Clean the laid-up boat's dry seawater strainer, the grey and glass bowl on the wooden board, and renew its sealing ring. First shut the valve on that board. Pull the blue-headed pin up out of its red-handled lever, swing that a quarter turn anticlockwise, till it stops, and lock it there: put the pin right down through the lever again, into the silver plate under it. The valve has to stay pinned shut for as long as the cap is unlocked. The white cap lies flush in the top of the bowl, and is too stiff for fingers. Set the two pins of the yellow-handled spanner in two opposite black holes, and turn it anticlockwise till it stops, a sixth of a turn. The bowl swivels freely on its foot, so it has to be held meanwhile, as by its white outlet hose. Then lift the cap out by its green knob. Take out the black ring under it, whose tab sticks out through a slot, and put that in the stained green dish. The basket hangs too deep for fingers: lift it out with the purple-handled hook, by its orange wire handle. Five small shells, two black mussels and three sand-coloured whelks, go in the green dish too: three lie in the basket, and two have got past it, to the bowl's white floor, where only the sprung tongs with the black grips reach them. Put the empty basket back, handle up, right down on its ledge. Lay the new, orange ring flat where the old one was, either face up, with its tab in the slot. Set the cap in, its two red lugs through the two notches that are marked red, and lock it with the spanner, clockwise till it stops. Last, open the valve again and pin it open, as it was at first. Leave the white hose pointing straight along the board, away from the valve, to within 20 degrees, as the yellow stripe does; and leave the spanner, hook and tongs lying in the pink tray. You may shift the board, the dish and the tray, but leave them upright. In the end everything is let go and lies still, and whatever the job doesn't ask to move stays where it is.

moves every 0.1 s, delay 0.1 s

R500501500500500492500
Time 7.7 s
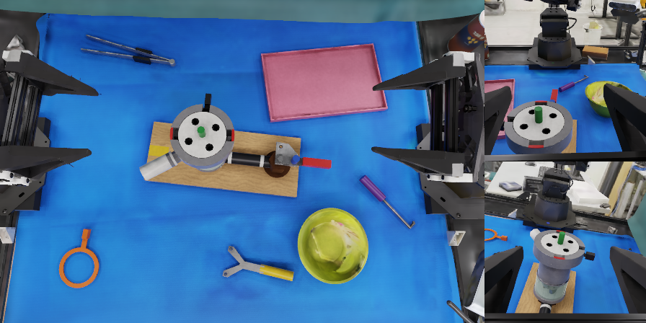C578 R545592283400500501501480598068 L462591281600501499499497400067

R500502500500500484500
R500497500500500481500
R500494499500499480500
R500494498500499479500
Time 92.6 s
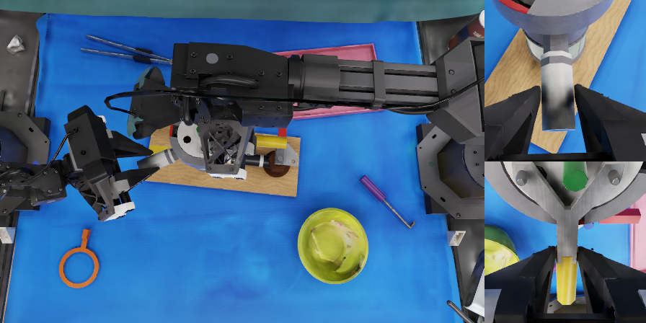C578 R508623285529596499507499600016 L470634279568567528538500407024

R498503512500490498490
R498503513500489498490
R498504513500489499490
R497504510500494499490
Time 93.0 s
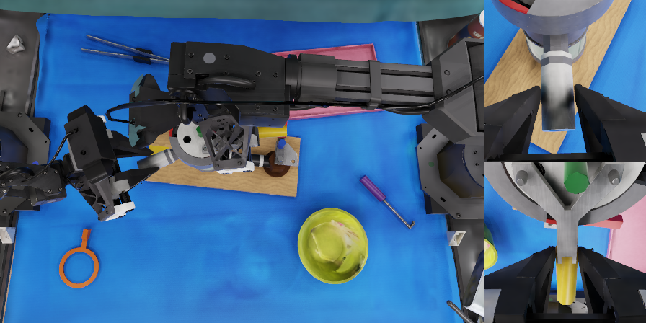C578 R508623288531595503492499600016 L470634279568567528538500407024

R498503507
R498504505
R498503504
R498503505
R498503505
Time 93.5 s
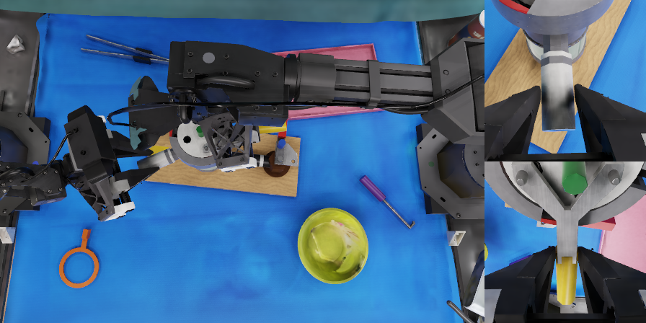C578 R508623289531595505488499599016 L470634279568567528538500407024

R498503504
R499503503
R500503502
R500502501
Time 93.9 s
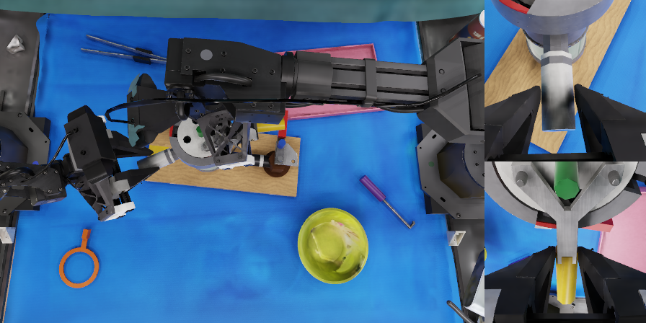C578 R508623289531595505489499599016 L470634279568567528538500407024

hold
hold
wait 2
R496486499500500502490
R492472498500499504490
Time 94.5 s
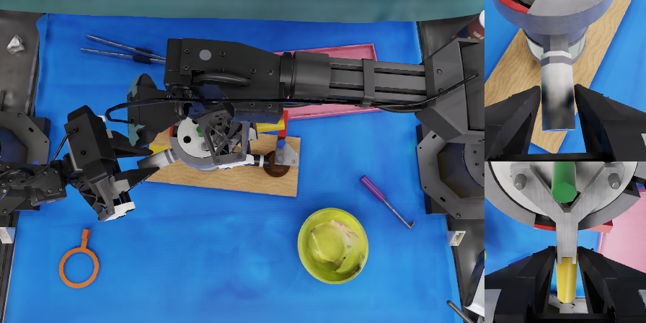C578 R507624290531595504489499599016 L470634279568567528538500407024

R498474498500499502490
R505484497500499498490
R519489501500499497490
R530487506500498498490
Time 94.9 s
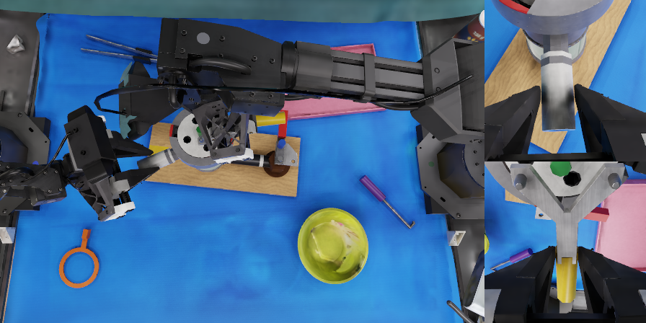C578 R508618290532595504489499599016 L470634279568567528538500407024

R539482509500497499490
R531480508
R519488518500497503490
R510495529500496504490
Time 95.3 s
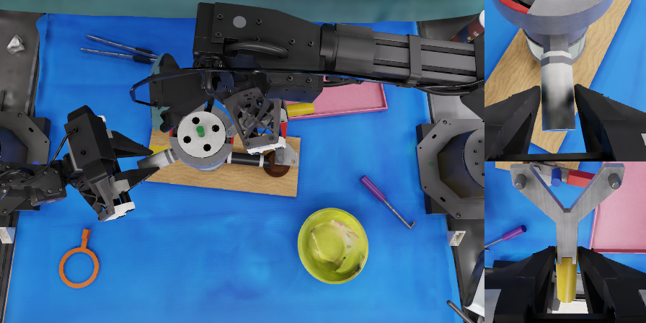C578 R517615293535594505486500599016 L470634279568567528538500407024

R506498538501496505490
R501498541501497504490
R497498540501497503490
R493499539501496502490
